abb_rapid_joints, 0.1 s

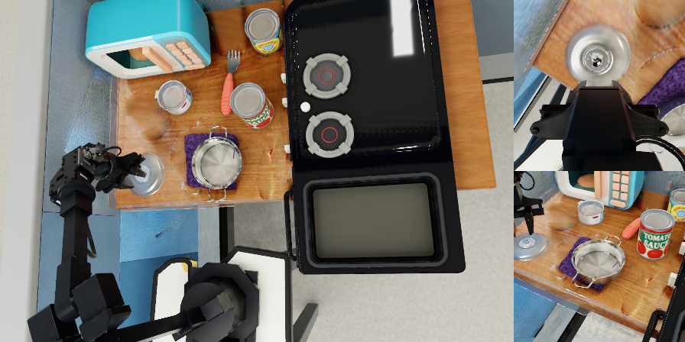R joints 33 7 23 4 62 -10, 239 168 67, -2 -2 -100, 66 -75 0, 27. Camera 151 -251 724, 14 25 -96, 4 -97 -25
MoveAbsJ [33.2,6.8,23.4,4.4,61.5,-9.8], vmax, fine, tool0;
g_MoveTo 27.2;

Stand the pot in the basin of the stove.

MoveAbsJ [23.2,-1.7,26.7,4.2,65.0,-14.6], vmax, fine, tool0;
g_MoveTo 28.9;
